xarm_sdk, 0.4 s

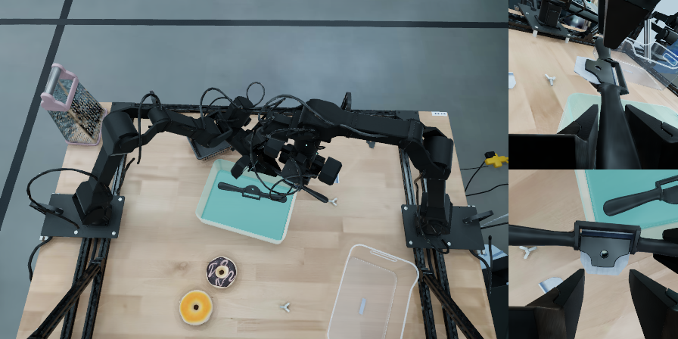R 99 -89 149, -5 2 -100, 46 89 0, 31. L 114 -30 105, -61 -77 -20, -76 50 40, 18. Camera -298 21 1029, 41 1 -91, 3 -100 1
right.set_servo_cartesian([99.2, -89.3, 149.0, 180.0, -3.0, 152.9])
right.set_gripper_position(333)
left.set_servo_cartesian([113.7, -30.4, 105.4, 116.6, -63.3, -62.7])
left.set_gripper_position(197)

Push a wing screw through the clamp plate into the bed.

right.set_servo_cartesian([1.8, -82.4, 136.3, 179.4, 0.0, 188.3])
right.set_gripper_position(320)
left.set_servo_cartesian([113.8, -30.5, 105.5, 116.7, -63.3, -62.6])
left.set_gripper_position(0)
